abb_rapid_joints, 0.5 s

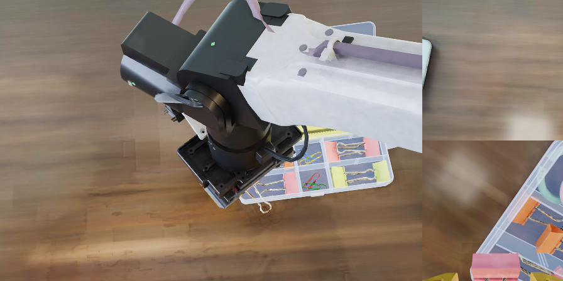R joints 53 119 89 -61 1 18, 234 -3 47, -1 -2 -100, 56 -83 1, 33. L joints 14 76 97 -84 7 12, 270 354 321, 48 -1 -88, -1 -100 1, 94. Camera 12 17 707, 37 1 -93, -7 -100 -4
T_ROB_R: MoveAbsJ [52.7,119.2,88.7,-60.8,0.7,18.4], vmax, fine, tool0;
T_ROB_R: g_MoveTo 32.7;
T_ROB_L: MoveAbsJ [13.6,75.7,97.3,-83.8,7.3,12.3], vmax, fine, tool0;
T_ROB_L: g_MoveTo 93.8;

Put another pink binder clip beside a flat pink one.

T_ROB_R: MoveAbsJ [52.7,119.4,86.5,-58.7,0.6,18.8], vmax, fine, tool0;
T_ROB_R: g_MoveTo 33.4;
T_ROB_L: g_MoveTo 94.0;
